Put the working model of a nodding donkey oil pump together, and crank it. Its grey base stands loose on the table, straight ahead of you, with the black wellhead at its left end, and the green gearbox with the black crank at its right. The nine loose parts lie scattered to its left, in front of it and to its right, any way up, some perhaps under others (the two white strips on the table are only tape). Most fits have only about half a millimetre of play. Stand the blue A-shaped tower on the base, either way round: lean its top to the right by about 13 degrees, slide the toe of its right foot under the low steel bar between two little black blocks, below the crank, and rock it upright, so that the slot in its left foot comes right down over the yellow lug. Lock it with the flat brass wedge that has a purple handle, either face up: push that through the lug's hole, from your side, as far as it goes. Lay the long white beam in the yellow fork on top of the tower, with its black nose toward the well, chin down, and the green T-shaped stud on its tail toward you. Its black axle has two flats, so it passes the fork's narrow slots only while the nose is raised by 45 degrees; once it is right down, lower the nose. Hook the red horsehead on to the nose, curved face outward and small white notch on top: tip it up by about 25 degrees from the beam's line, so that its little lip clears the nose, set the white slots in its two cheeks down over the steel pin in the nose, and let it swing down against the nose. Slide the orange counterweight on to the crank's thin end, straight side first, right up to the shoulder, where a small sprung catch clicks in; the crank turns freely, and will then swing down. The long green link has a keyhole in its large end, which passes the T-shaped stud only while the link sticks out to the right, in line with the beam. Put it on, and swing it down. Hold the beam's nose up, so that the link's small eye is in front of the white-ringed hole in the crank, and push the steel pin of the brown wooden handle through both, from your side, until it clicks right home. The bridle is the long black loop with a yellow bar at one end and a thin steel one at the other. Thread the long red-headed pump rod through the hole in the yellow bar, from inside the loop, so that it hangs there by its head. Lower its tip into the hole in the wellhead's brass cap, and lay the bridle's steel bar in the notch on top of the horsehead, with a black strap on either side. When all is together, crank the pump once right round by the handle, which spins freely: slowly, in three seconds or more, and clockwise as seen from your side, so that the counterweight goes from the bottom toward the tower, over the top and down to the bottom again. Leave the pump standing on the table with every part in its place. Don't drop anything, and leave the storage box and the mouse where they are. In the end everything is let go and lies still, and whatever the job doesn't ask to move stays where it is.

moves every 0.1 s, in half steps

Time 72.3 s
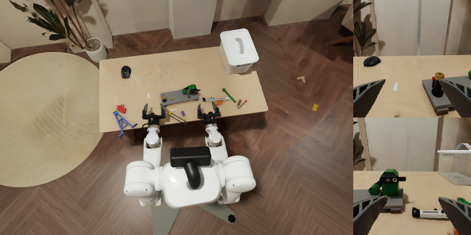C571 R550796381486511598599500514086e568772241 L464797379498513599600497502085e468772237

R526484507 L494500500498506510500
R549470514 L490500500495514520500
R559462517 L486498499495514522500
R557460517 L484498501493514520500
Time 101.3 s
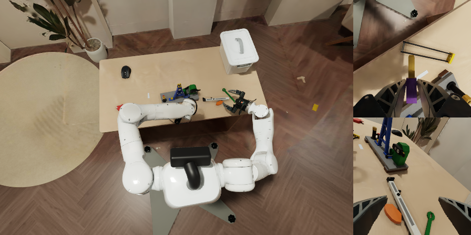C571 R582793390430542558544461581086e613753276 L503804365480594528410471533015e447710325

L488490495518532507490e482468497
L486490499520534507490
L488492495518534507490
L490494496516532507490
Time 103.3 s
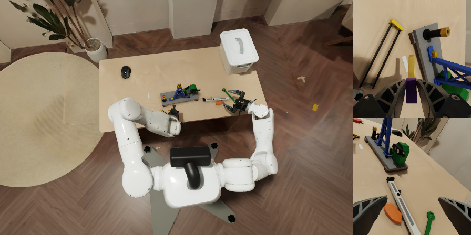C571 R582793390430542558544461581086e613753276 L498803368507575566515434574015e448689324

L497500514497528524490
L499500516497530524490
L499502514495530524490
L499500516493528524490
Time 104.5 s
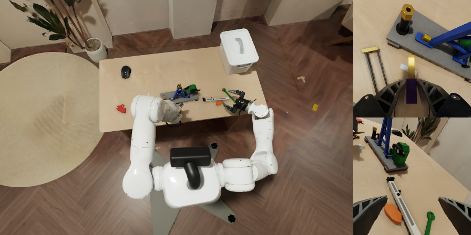C571 R582793390430542558544461581086e613753276 L498806372503590544579470554015e474675321

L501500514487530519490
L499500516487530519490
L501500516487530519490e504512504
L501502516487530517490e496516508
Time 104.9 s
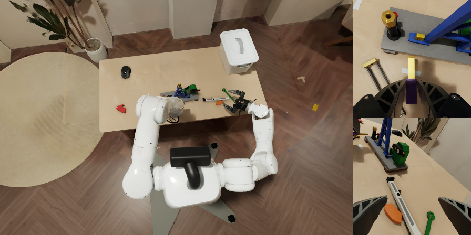C571 R582793390430542558544461581086e613753276 L497806374498594533593490534015e479676320

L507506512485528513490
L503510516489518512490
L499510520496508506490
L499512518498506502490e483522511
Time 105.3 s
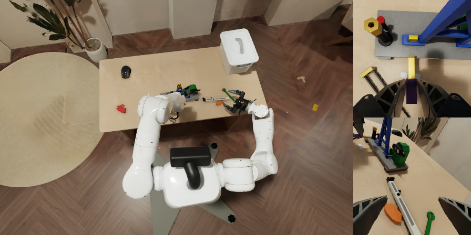C571 R582793390430542558544461581086e613753276 L497807376496596527597497525015e480679321

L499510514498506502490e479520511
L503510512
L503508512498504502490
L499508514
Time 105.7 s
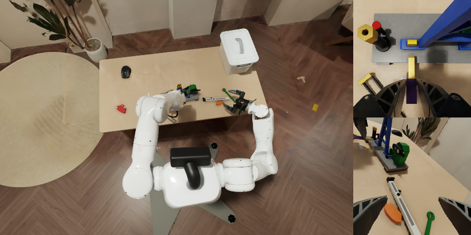C571 R582793390430542558544461581086e613753276 L496809379495596526598499522015e478682323

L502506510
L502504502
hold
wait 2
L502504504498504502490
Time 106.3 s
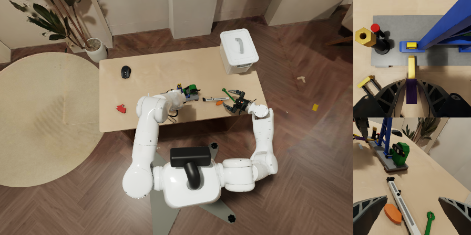C571 R582793390430542558544461581086e613753276 L496810380495597525598500521015e478683323

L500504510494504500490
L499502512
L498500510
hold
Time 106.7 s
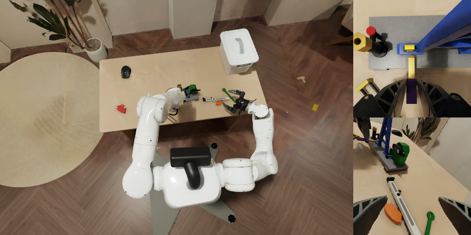C571 R582793390430542558544461581086e613753276 L497810381495597523598500520015e478685324

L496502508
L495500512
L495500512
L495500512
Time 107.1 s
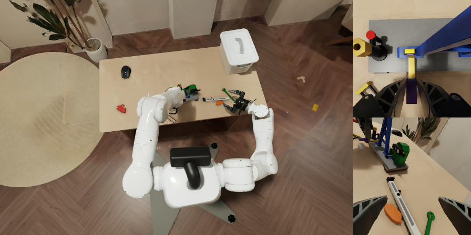C571 R582793390430542558544461581086e613753276 L496810383495597523598500519015e478686324

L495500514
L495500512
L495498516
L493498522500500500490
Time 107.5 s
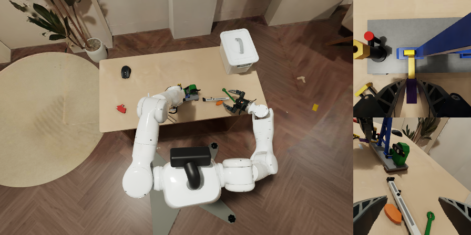C571 R582793390430542558544461581086e613753276 L496811384496598521598500519016e477687324

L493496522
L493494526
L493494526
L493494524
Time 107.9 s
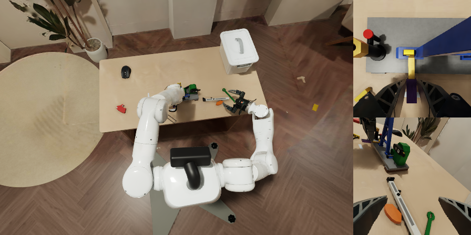C571 R582793390430542558544461581086e613753276 L496811386496598521598500519016e477689325

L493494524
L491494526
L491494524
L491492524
